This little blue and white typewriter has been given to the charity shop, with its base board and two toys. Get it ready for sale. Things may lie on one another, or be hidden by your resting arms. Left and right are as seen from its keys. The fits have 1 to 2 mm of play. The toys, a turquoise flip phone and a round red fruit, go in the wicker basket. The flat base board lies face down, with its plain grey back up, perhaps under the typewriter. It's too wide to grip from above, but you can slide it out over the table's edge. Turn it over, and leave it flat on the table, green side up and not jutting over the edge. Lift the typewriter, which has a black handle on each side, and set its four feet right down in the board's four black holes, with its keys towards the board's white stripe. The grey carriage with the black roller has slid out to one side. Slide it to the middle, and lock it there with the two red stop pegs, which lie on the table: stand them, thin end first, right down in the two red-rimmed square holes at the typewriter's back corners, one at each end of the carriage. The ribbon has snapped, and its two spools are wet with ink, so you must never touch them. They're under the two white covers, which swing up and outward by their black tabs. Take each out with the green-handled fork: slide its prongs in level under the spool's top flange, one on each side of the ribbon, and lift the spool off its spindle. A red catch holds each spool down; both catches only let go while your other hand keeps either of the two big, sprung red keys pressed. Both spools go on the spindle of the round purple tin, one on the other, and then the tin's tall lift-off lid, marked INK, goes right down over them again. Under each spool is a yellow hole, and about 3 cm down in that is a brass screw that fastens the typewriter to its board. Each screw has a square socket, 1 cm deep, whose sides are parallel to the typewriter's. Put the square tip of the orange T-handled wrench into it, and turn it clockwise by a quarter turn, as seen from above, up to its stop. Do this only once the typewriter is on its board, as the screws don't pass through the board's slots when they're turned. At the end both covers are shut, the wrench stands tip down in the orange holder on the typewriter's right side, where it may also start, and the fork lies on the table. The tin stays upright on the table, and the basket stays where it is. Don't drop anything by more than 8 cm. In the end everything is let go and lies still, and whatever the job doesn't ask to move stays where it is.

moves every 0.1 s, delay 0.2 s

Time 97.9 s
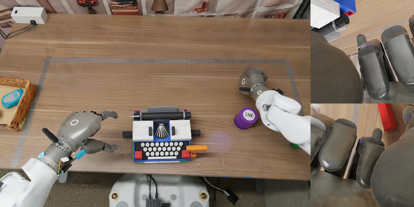C564 R595687362576549543549500413037e608614235 L463662303531594515491488599078e412630175

R501503510
R501505505
R500508502
R500510501
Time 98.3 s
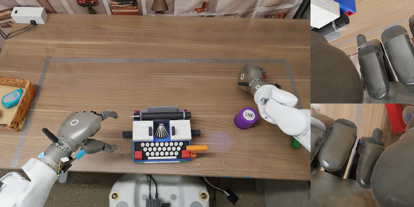C564 R596688366576549543549500413037e605615239 L463662303531594515491488599078e412630175

R500508501
R501505501
R500506501500501500478
R500507500500501500478
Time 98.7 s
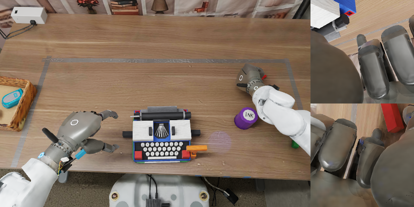C564 R596692366576549542549500413037e604616240 L463661303531594515491488599078e412630175

R499506499499500501493
R501503499
hold
R501502499500500500483
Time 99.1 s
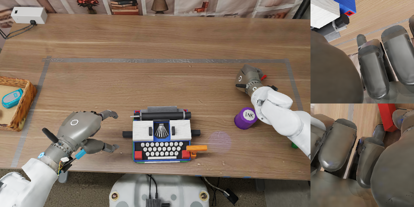C564 R595693367576550542548500412016e603617240 L463661303531594515491488599078e412630175

R501502499500500500483
R500501499500500500492
R500501499500500500492
R500501499500500500492
